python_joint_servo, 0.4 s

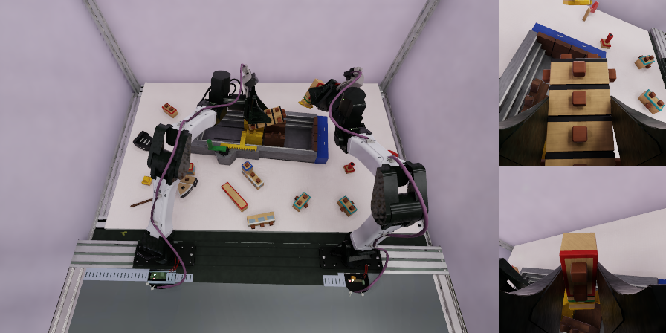R joints 8 95 62 28 -7 30, 505 -196 249, 96 26 -7, 19 -84 -51, 31. L joints -21 130 102 10 68 -4, 466 -33 173, 2 -99 -13, -93 -7 35, 63. Camera -168 6 935, 48 2 -88, 2 -100 -2
right.servo_j([0.138, 1.651, 1.087, 0.489, -0.123, 0.531])
right.gripper.move(0.031)
left.servo_j([-0.358, 2.270, 1.783, 0.175, 1.179, -0.074])
left.gripper.move(0.063)

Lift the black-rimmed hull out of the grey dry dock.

right.gripper.move(0.000)
left.servo_j([-0.339, 2.194, 1.554, 0.670, 1.042, -0.693])
left.gripper.move(0.022)
